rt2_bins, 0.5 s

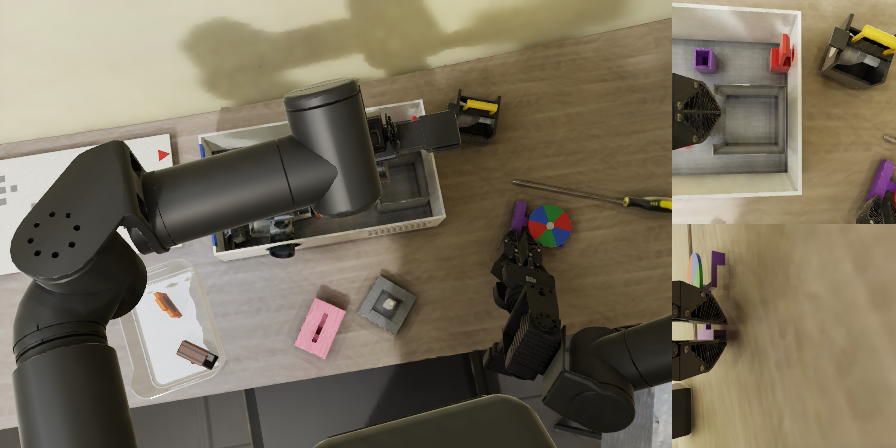R 291 -285 18, 64 -29 -71, 42 91 0, 16. L 419 -67 113, 5 -22 -97, -100 -1 -5, 0. Camera 202 34 990, 16 -3 -99, -16 -99 0

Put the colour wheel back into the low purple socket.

0 127 127 142 128 128 128 255 128 128 128 128 128 128 255
